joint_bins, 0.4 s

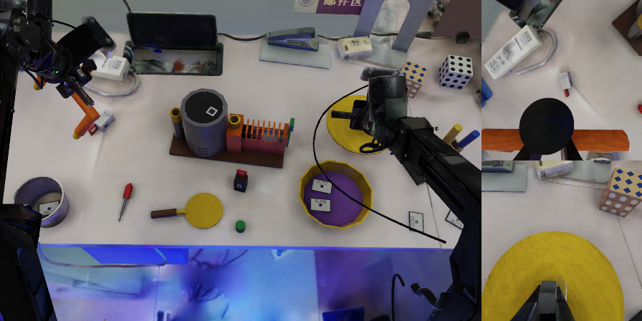R joints 8 106 74 -15 11 10, 497 -280 106, 68 -11 -72, -15 -99 1, 12. L joints 0 122 138 -78 2 51, 494 297 227, 42 -4 -91, -71 -63 -31, 19. Camera -11 8 840, 47 -2 -88, -2 -100 1

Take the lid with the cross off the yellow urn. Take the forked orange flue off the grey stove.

133 135 127 135 131 132 0 142 150 148 110 117 168 0
